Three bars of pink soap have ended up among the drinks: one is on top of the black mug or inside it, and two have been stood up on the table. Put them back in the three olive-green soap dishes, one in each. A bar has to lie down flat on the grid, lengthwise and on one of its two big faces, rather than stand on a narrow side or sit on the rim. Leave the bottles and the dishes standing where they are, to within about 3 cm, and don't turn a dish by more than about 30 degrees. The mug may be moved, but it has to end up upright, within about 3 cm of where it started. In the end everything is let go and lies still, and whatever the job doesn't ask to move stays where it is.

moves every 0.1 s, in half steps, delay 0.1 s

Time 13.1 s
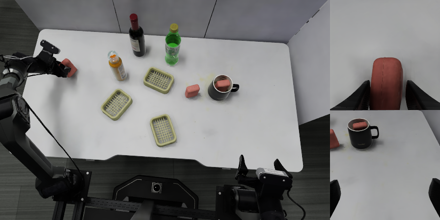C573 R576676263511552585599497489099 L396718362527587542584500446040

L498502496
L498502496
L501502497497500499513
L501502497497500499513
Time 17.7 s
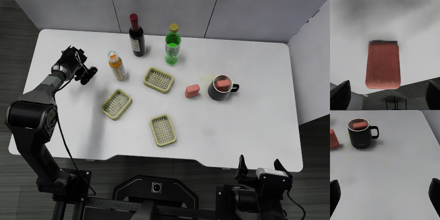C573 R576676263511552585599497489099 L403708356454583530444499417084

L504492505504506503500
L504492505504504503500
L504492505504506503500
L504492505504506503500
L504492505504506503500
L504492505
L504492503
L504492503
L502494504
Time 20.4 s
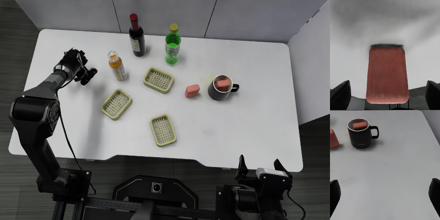C573 R576676263511552585599497489099 L400715360453582532442499418084

L485522511
L485522511
L485520511
L485520511
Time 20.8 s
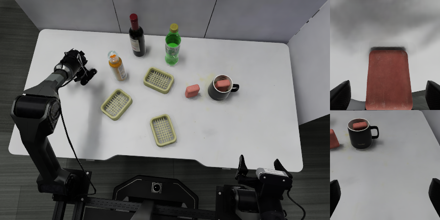C573 R576676263511552585599497489099 L399717361453582532442499419084

L486516509
L490512507
L492508506
L494508505
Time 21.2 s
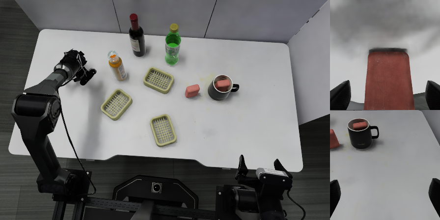C573 R576676263511552585599497489099 L398719362453582532442499419084

L494508505
L493508503
L493506503
L493506503
L493506503
L493506503
L493506503
L495506503
L493506503
L495506503
L495504503
L497504504
L497504504
L496504502
L496506502
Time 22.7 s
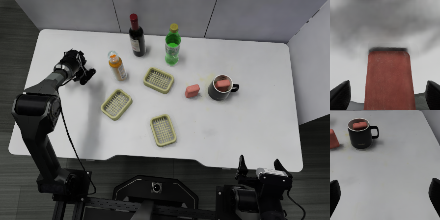C573 R576676263511552585599497489099 L397719362453582532442499418084

L496506502
L496506502
L496504502
L496504502
L496504502
L496502502
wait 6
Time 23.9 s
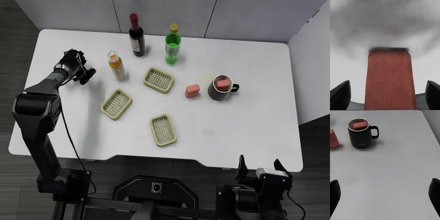C573 R576676263511552585599497489099 L397720363453582532442499418084

hold
hold
L502502499500500500460
L502502499500500500460
L499502498500500500472
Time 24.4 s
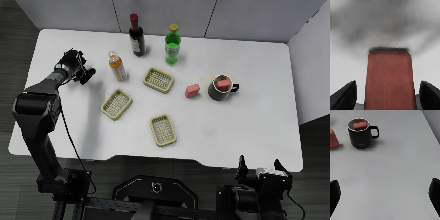C573 R576676263511552585599497489099 L397720363453582532443499418063

L499500498500500500488
L499500498500500500488
L501500497500500500488
L501484497
L501466497
L511448490507494492490
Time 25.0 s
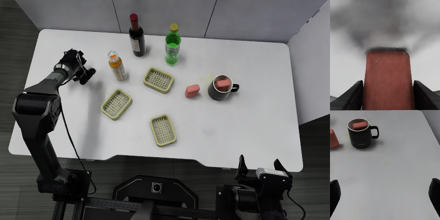C573 R576676263511552585599497489099 L397720363453582532442499418055

L523428483515486484490
L534438473522480476490
L540458463524474471490
L550480461526474466490
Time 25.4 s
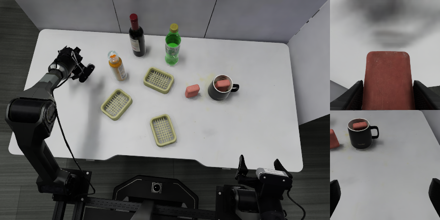C573 R576676263511552585599497489099 L399712360457584534449509415055

L556488464528474462490
L558490468528474462490
L557490471528474462490
L557490471528474462490
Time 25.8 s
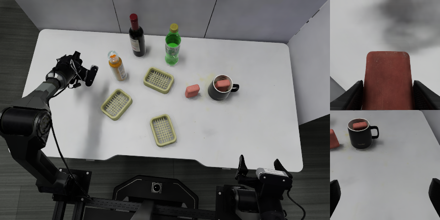C573 R576676263511552585599497489099 L408711353468586540468530410055

L556492469528472460490
L555492471527474458490
L553492472527474458490
L553490472527476458490
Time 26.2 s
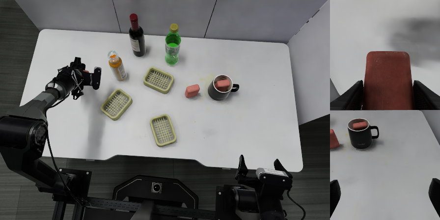C573 R576676263511552585599497489099 L416712347479586547491546412055

L553488472525476459490
L553486472522478458490
L551484473521478457490
L551484473520478455490
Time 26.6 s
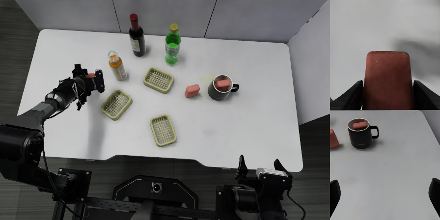C573 R576676263511552585599497489099 L423712342490583554514555418055

L552482475518478454490
L552480475515480453490
L550478474512480452490
L549478472510480451490
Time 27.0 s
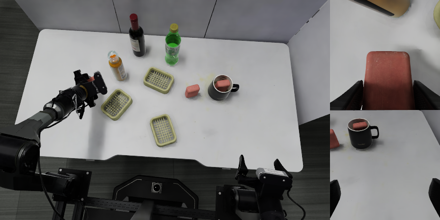C573 R576676263511552585599497489099 L430711338502580560538555426055

L549478472509482449490
L551480471506482448490
L551482471504482447490
L550486470499482447490
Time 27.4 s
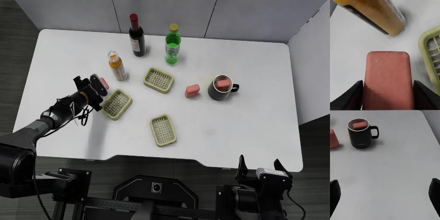C573 R576676263511552585599497489099 L436710334513577562556546431055

L551490467495484447490
L551494467490486447490
L548498466488488448490
L544502468487490453490
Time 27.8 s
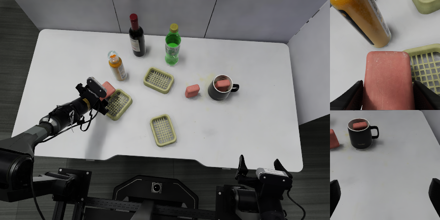C573 R576676263511552585599497489099 L444710328529574561574523437055

L541504469487492460490
L535506472489496468490
L525506479492496475490
L519510484494498483490
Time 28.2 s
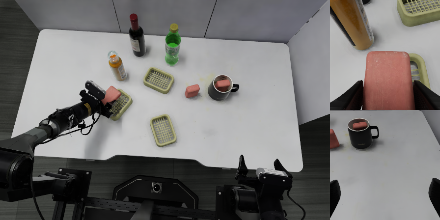C573 R576676263511552585599497489099 L448711324539572558578508438055

L516512488497498488490
L514512491498498492490
L514512491499498494490
L515512490
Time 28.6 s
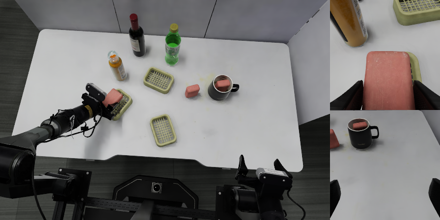C573 R576676263511552585599497489099 L449713323541571557580502440055

L517512490
L514508491
L513502494
L511498495
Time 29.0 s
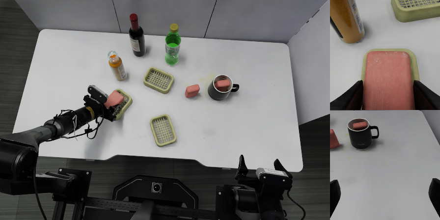C573 R576676263511552585599497489099 L450716322541571557580502440055

L509496496
L509496496
L509496496
L509496496
L509496496
L509496496
L507498497
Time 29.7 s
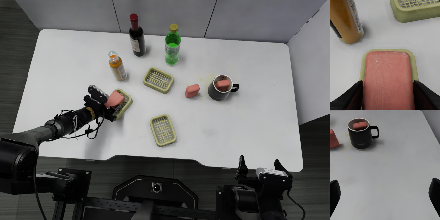C573 R576676263511552585599497489099 L451715322541571557580502440055

L504498498
hold
hold
hold
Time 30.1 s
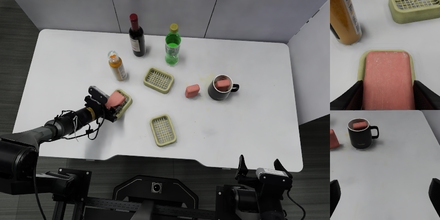C573 R576676263511552585599497489099 L452715321543571557580501440055

L501508502497498499490
L501516502
L499520503
L499520503498500501490
L499516503
